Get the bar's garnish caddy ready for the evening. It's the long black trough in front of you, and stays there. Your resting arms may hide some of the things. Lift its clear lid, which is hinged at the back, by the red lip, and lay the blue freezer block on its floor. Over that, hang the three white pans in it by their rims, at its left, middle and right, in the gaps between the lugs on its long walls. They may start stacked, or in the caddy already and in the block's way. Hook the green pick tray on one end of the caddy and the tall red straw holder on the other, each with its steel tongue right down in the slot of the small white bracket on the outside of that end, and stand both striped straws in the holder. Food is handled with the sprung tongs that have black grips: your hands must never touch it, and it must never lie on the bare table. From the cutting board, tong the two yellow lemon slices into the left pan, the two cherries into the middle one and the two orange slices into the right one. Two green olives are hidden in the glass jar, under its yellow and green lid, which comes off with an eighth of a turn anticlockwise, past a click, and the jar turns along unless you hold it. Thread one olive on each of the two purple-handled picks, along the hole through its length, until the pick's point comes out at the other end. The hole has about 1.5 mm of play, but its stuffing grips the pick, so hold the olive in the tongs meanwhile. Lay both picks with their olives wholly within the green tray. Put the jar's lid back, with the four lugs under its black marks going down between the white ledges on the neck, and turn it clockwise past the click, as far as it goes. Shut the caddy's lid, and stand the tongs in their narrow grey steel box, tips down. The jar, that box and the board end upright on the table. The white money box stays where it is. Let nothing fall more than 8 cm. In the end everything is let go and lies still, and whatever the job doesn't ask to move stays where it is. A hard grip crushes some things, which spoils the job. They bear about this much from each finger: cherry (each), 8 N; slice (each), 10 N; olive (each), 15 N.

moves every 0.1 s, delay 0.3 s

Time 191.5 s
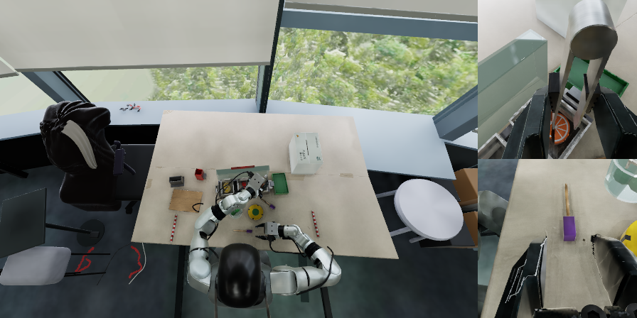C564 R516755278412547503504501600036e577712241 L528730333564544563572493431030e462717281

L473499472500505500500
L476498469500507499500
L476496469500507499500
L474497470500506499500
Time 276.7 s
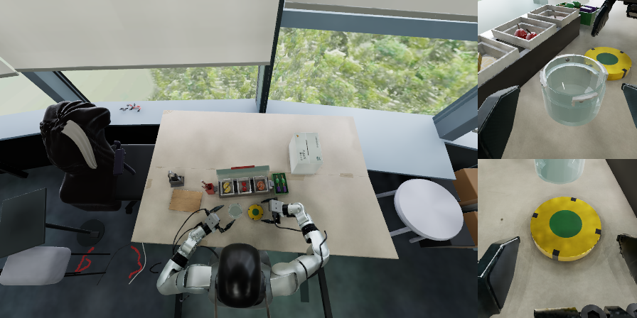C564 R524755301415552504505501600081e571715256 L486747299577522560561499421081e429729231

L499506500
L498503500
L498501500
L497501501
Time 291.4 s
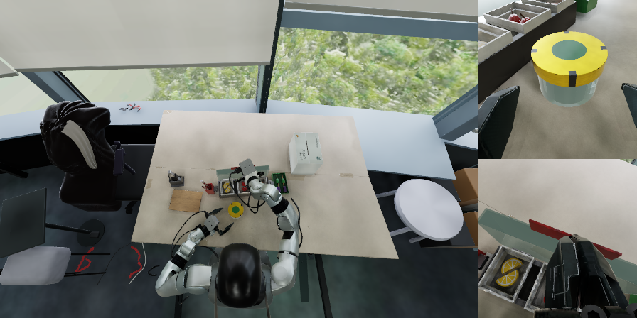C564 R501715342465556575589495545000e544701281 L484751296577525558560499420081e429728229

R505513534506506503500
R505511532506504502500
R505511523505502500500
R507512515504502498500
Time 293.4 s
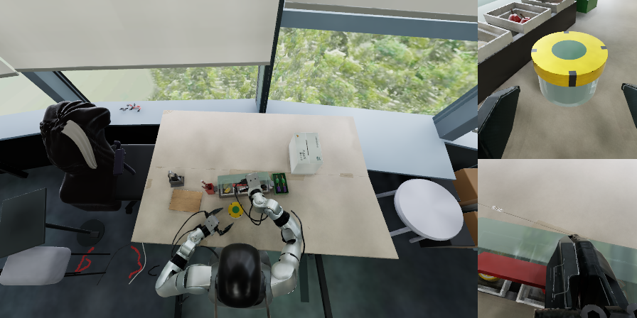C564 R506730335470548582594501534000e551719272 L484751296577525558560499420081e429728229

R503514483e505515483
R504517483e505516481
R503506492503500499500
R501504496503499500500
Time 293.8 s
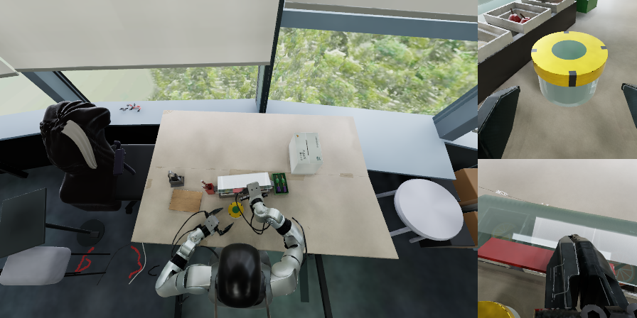C564 R507736326469548582594502534000e554724266 L484751296577525558560499420081e429728229

R501508496
R503510496
R502507497
R502506498
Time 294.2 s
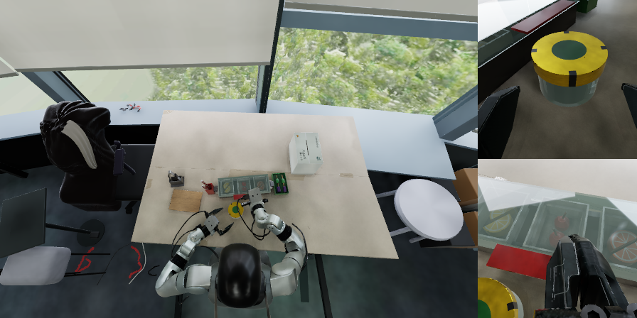C564 R508741322469548582594502534000e555728261 L484751296577525558560499420081e429728229

R502506498
R502506498
R502506498
R502504498
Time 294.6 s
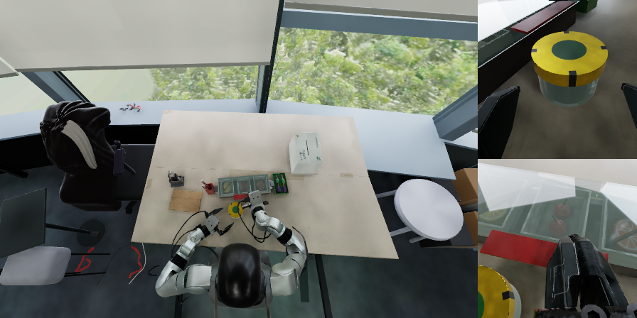C564 R509744320469548582594502534000e556730258 L484751296577525558560499420081e429728229

R502502499
R502502499
R501502499
R501502499
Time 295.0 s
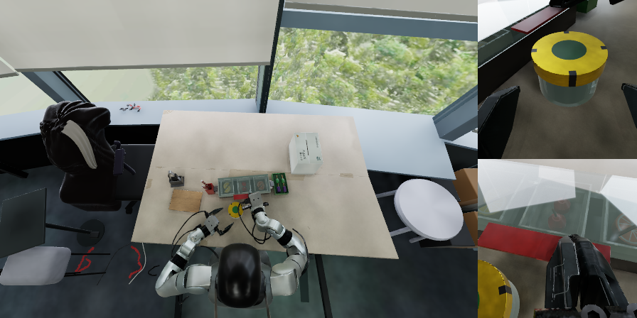C564 R509746320469547583594502534000e556731257 L484751296577525558560499420081e429728229

R501502499
R501502499
R501502499
R501502499
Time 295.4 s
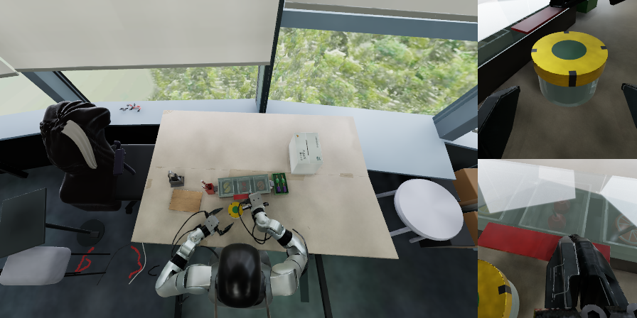C564 R509746320469546583594502534000e557731257 L484751296577525558560499420081e429728229

R501502499
hold
hold
hold
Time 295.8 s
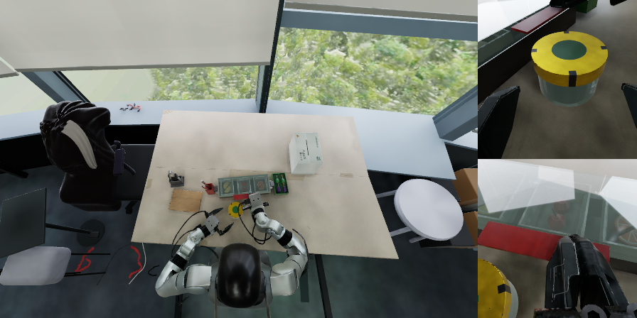C564 R509746320469546583594501535000e557731257 L484751296577525558560499420081e429728229

hold
R502493498
R502484496
R502476494
R499468496
R507474492503498503540
R515481487503495503540
R523492482504493504540
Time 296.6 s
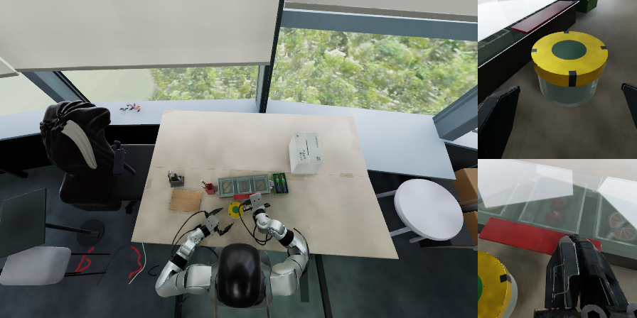C564 R510743318470549582594499535000e558729256 L484751296577525558560499420081e429728229

R523497481505490506540
R524497484507491506538
R516491493509493505522
R512487496509494504507
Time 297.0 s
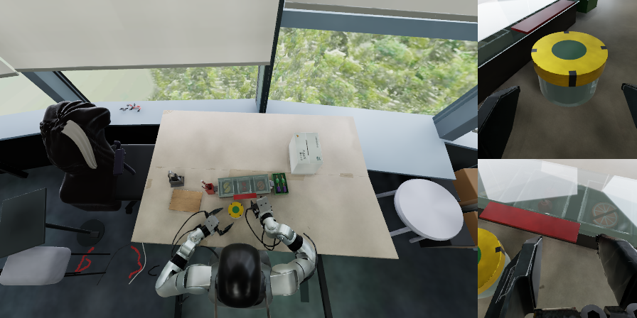C564 R518742311465550580592500540051e565726250 L484751296577525558560499420081e429728229

R513488496508494504500
R514489495507495503500
R512488498507496503500
R510489500506497502500
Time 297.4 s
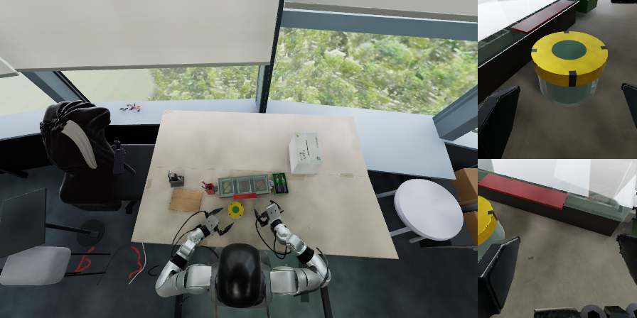C564 R525744305457546578588502547081e573722237 L484751296577525558560499420081e429728229

R509491500505498502500
R508491501505498502500
R508492501505499502500
R508492501505499501500
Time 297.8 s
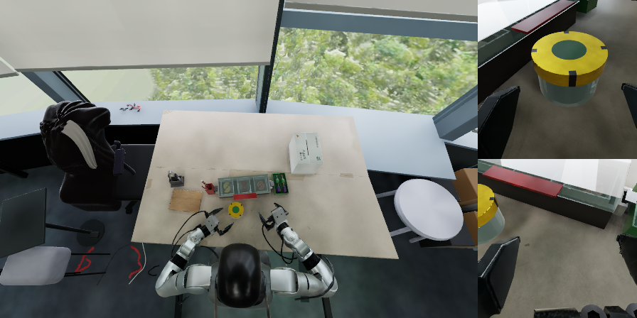C564 R529743302452543577585502552081e575718230 L484751296577525558560499420081e429728229

R508493500504499501500
R505493502504499501500
R503493503504499501500
R501493504503500501500
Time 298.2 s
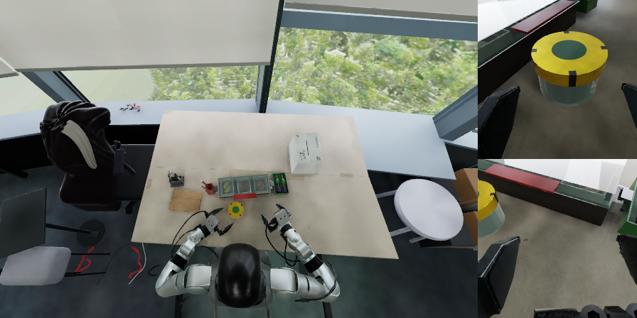C564 R532743300450541576584502554081e576716227 L484751296577525558560499420081e429728229

R502493504
R501494503
R501494503
R500495502
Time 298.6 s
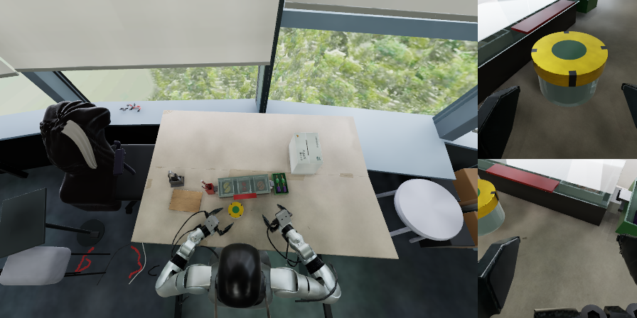C564 R532743300449540576584502555081e576715226 L484751296577525558560499420081e429728229

R500496502
R500498501
hold
hold
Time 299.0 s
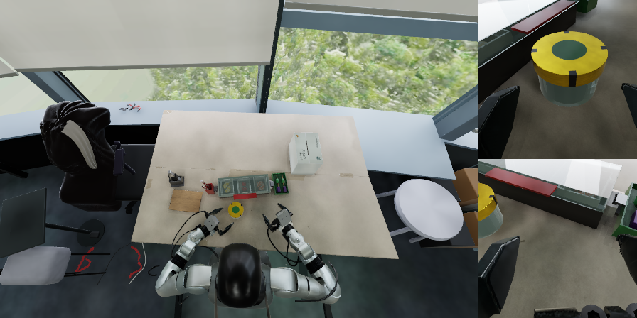C564 R533742301450539577584501554081e576715226 L484751296577525558560499420081e429728229

hold
hold
hold
hold
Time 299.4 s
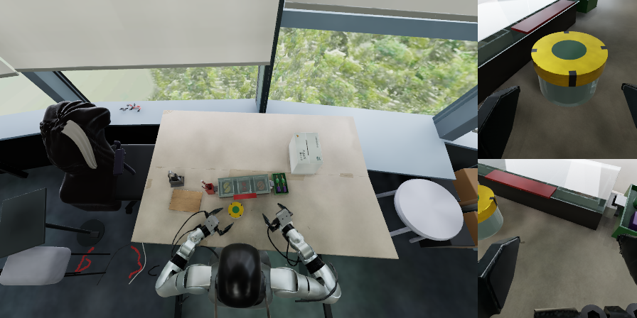C564 R533742301450538577584501554081e576715226 L484751296577525558560499420081e429728229

hold
hold
hold
hold
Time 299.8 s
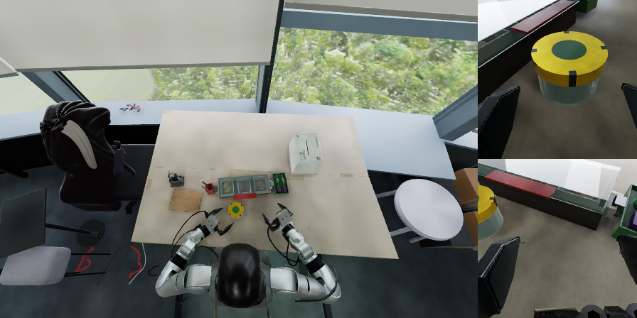C564 R533742301449538577584501554081e576715226 L484751296577525558560499420081e429728229

hold
hold
hold
hold
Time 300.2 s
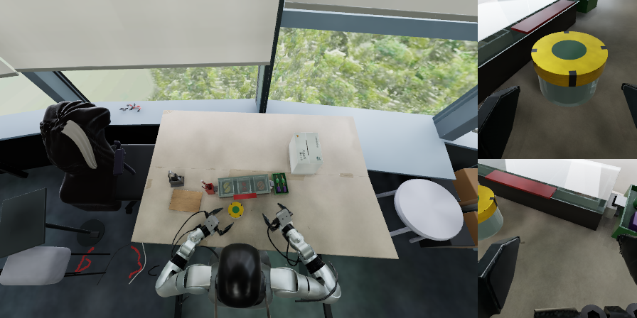C564 R533742301449538577584501554081e576715226 L484751296577525558560499420081e429728229

done
